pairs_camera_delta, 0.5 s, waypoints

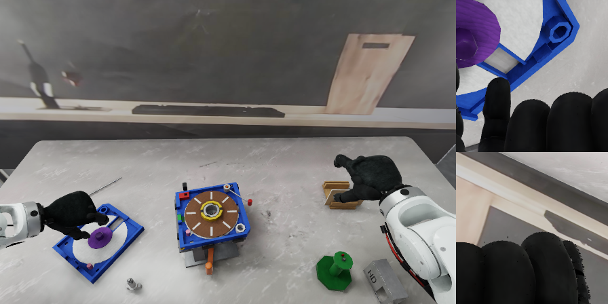R 296 77 621, -37 34 86, -17 89 -43, 67, tips -23 -108 192, -6 -194 204, 2 -129 114, 45 -151 89, 21 -128 75. L -383 218 704, 11 76 65, 53 -59 61, 30, tips -25 141 205, -24 170 193, -16 130 115, -2 131 104, 11 127 98. Camera 711, 1 -72 -70

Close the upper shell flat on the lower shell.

R: position x=+0 y=+0 z=+0 rotation rx=+0.1 ry=+0.1 rz=-0.1 grip=+2 thumb thumb_x=+0 thumb_y=+0 thumb_z=+0 index index_x=+0 index_y=+0 index_z=+0 | L: position x=-56 y=+18 z=-59 rotation rx=+3.3 ry=-3.8 rz=+3.5 grip=+3 thumb thumb_x=+0 thumb_y=+0 thumb_z=+0 index index_x=+0 index_y=+0 index_z=+0 little little_x=+0 little_y=+0 little_z=+0
